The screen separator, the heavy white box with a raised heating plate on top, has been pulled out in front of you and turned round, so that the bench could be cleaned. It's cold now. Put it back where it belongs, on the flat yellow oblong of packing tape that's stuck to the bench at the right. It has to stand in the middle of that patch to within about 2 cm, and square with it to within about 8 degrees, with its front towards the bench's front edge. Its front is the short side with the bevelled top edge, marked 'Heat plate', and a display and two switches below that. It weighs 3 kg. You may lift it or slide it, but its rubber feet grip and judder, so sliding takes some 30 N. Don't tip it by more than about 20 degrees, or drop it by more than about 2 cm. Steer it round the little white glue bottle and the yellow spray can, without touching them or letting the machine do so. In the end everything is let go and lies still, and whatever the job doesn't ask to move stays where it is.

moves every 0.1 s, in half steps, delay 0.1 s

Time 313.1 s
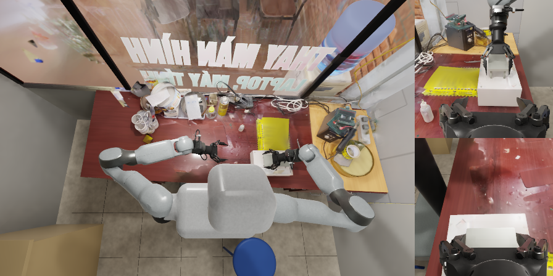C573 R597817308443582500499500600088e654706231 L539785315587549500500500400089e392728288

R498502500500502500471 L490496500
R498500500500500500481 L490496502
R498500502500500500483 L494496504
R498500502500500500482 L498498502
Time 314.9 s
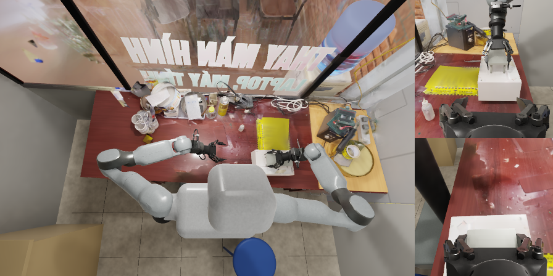C573 R600812308436577497500504600078e654706232 L537784315587549500501500400089e391727286

R509478526494502504490
R503484528498506502490
R499488530500508502490
R496490540502514502490
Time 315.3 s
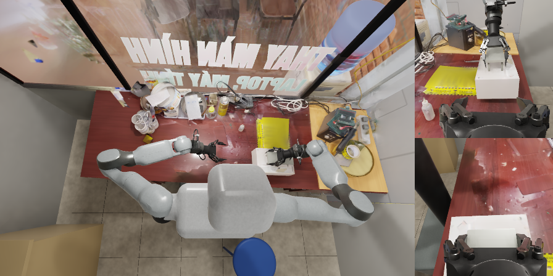C573 R601810310434575495502508600078e655706236 L537784315587549500501500400089e391727286

R492490548502520500490
R493490560502526500490
R493488566504528500490
R496488574504532500490
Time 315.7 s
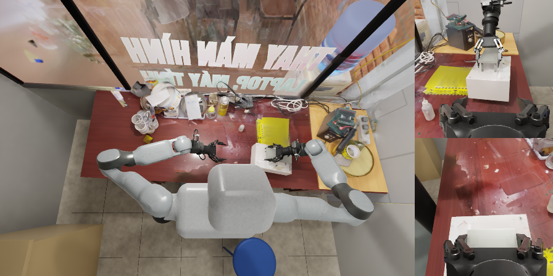C573 R599810319434575505517509598078e655706237 L537784315587549500501500400089e391727286

R498486578504534500490
R502486580504534500490
R504486580504534502490
R508484582504534502490
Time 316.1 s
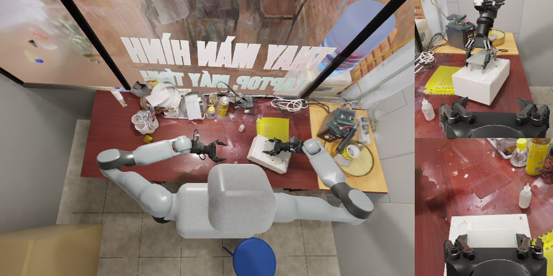C573 R599810332438575521541509591078e655705237 L537784315587549500501500400089e391727286

R512484580504534500490
R516482579504534500490
R520480579504534502490
R524480577506534502490
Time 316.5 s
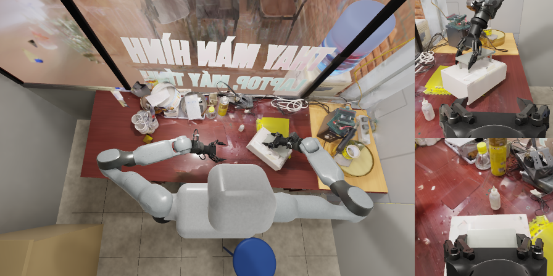C573 R603810346446576536564509577078e655705240 L537784315587549500501500400089e391727286

R526480577506534502490
R530480575504534500490
R532478575504534500490
R535476570506534502490
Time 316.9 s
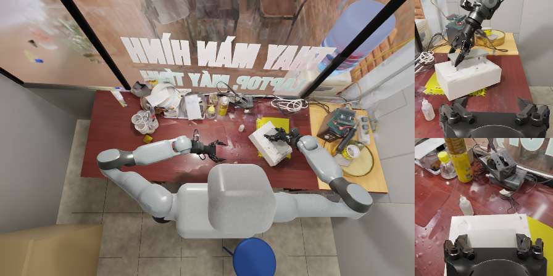C573 R609810359458576549582508557078e655704243 L537784315587549500501500400089e391727286

R537476568506532502490
R541476568506532502490
R543474566506534500490
R547474564506534500490
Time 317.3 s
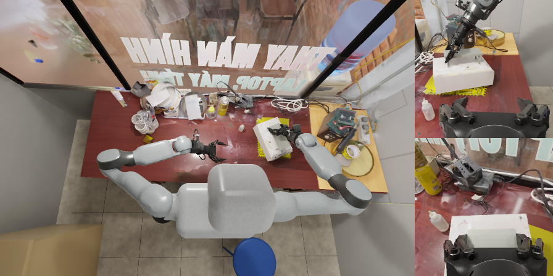C573 R619811369472577558594508534078e655704247 L537784315587549500501500400089e391727286

R547472560508532502490
R549472556508530502490
R547470552508530500490
R540474544508524500490
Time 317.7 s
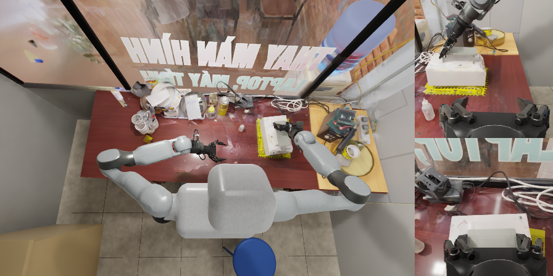C573 R630811376488577563599507511078e654703251 L537784315587549500501500400089e391727286

R532476537508520502490
R523478527508514500490
R515482519506510500490
R509486514506506502490
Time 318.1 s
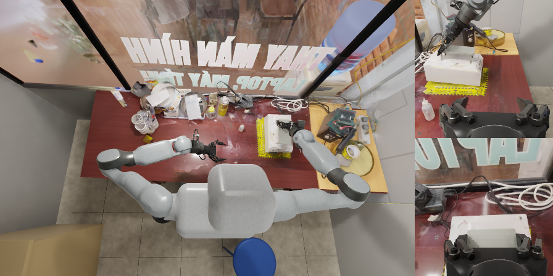C573 R636811378496576565600507498078e654703253 L537784315587549500501500400089e391727286

R504488510506504502490
R498496510502502500490
R494502510498502498490
R493506512496500498490
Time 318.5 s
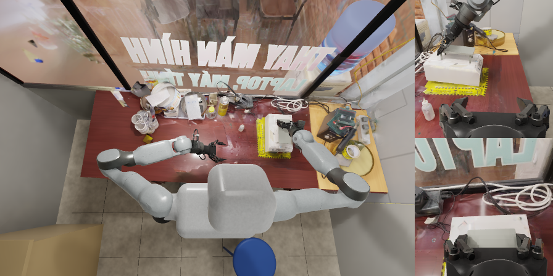C573 R636811379498576565600506496078e654703254 L537784315587549500501500400089e391727286

R493506512496500498490
R495504512
R494502510498500498490
R496500508
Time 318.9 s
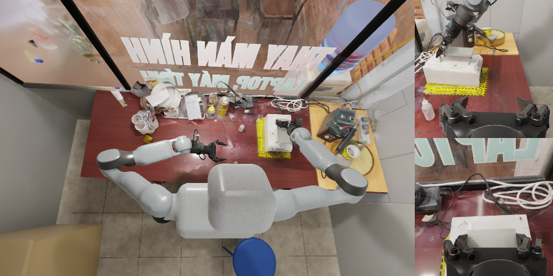C573 R636813380500578563600504495078e653702258 L537784315587549500501500400089e391727286

R492500508
R490500508498498498490
R490500508498498498514
R490500508498498500512
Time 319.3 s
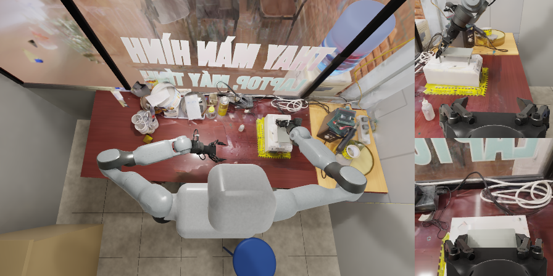C573 R636814381502579561600502495079e653702260 L537784315587549500501500400089e391727286

R490498506500498502509
R494500504
R496500504498500500500
R496502504
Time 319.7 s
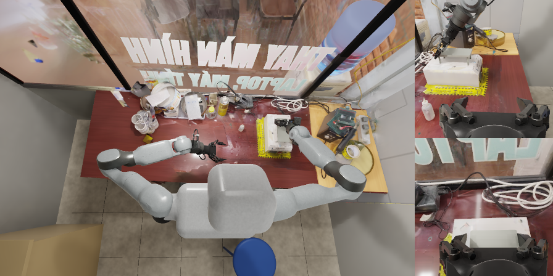C573 R635815382501579561600502495088e652702262 L537784315587549500501500400089e391727286

R496498506
R498498504
hold
hold
R496498502
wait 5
R506500500
R510500500
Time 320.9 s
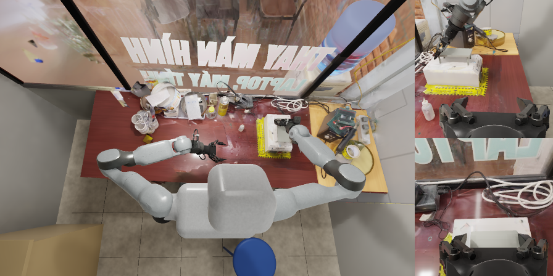C573 R635815382501580560600502495088e652702262 L537784315587549500501500400089e391727286

R510490490
R509478482
R506446464
R506418448
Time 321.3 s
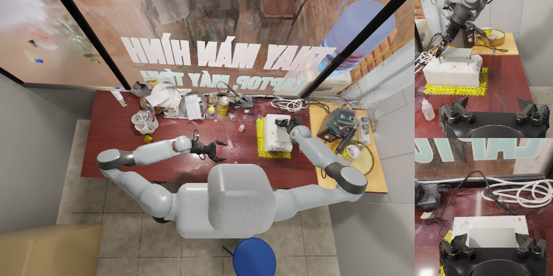C573 R636812379501581559600502496088e653702257 L537784315587549500501500400089e391727286

R505402444
R505398444
R505398446
R506400450
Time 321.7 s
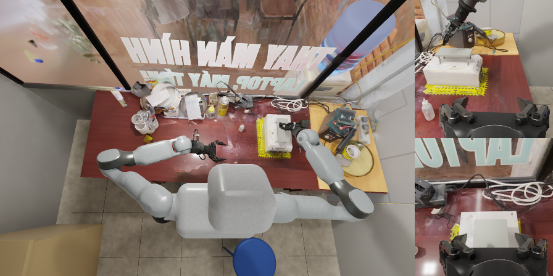C573 R635794366501581559600502496088e655706237 L537784315587549500501500400089e391727286

R506426466
R507460474
R507492480
R506504490
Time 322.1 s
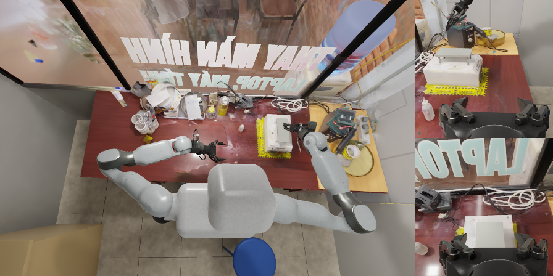C573 R636781361501579561600502495088e654706226 L537784315587549500501500400089e391727286

R504506494
R502502498
hold
hold
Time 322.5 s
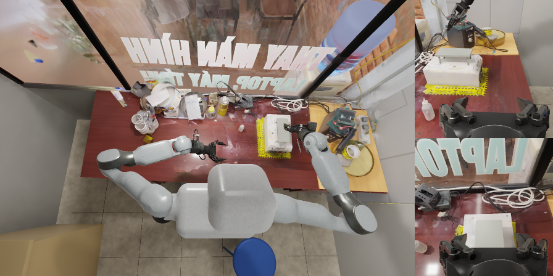C573 R636781360501580560600502495088e653705226 L537784315587549500501500400089e391727286

hold
hold
hold
hold
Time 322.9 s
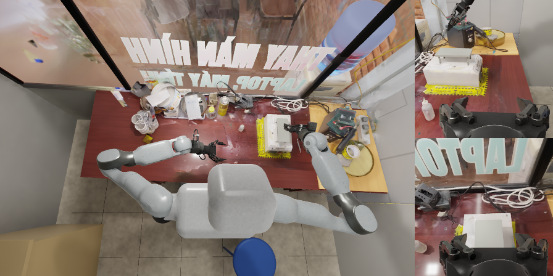C573 R636781360501580560600502495088e653705226 L537784315587549500501500400089e391727286

hold
hold
hold
hold
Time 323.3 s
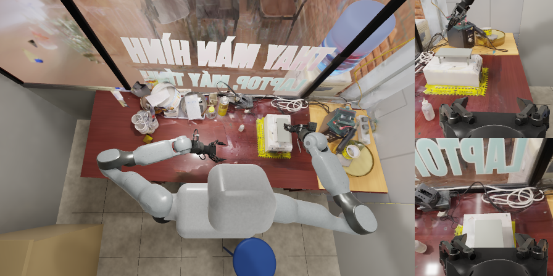C573 R636781360501580560600502495088e653705226 L537784315587549500501500400089e391727286

hold
hold
hold
hold
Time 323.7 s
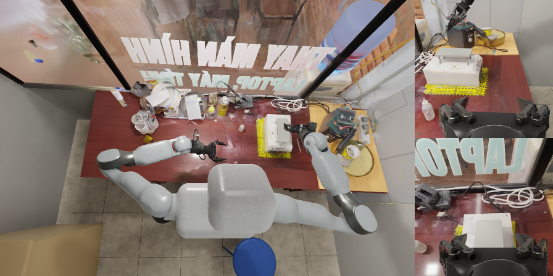C573 R636781360501580560600502495088e653705226 L537784315587549500501500400089e391727286

done
